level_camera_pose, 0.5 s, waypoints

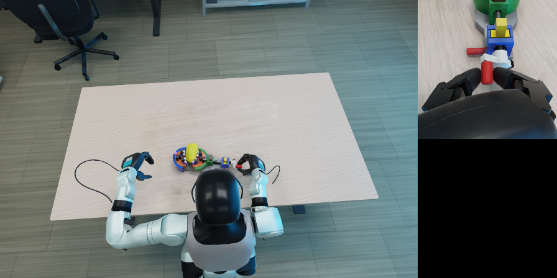R 120 1046 414, -72 68 9, 13 0 99, 14, tips -10 72 124, -9 93 122, -47 42 56. L -263 931 360, 50 87 -1, 2 0 100, 48, tips 13 51 127, 14 108 132, 46 40 54. Camera 1105, -2 88 47, 100 2 0
R530762354428568509513500599014t500500500i500500500m500500500 L434733340550587499502500600048t500500500i500500500m500500500

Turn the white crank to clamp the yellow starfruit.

R530765352427568509513501599000 L434733340550587499502500600053t500501500i500499500
